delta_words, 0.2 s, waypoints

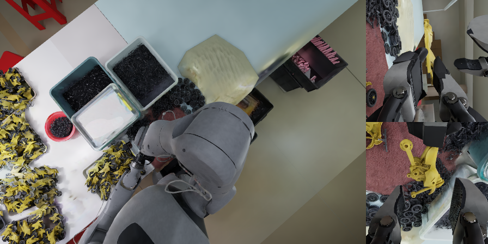R -164 736 -21, -20 98 7, -92 -21 33, 50. L -194 787 -53, 40 -4 92, 5 -100 -7, 6. Camera 930, 0 100 5, 100 0 0

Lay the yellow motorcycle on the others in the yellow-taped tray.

R right 4 down 3 near 4 tipaway 1 ccw 1 open 1 L tipright 1 close 6
